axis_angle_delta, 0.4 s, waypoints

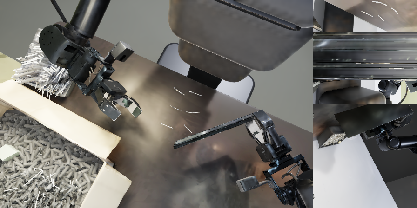R 213 -119 207, 39 92 6, 40 -23 88, 106. L 53 168 159, -63 -77 -7, -3 -7 100, 76. Camera 305 -7 849, -24 -11 -96, -44 90 0

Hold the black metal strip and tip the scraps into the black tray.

right position: -0.9 3.8 -1.9; rotation: -0.23 -0.72 0.65 17.1; gripper: 10.0
left position: -0.1 -0.4 0.5; rotation: -0.66 0.35 -0.67 5.9; gripper: 3.5
